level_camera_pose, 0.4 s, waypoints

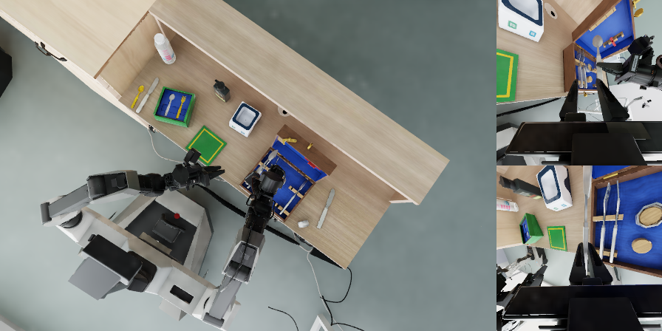R 34 1342 129, -11 79 60, 66 51 -55, 7. L -98 1323 142, 88 36 31, 47 -75 -47, 30. Camera 1499, 0 99 12, 100 0 0
R509836282489579560566551445007 L475831285588536531547425453030

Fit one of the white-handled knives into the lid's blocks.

R530845264514594532577510437000 L451830307577553535563439452037
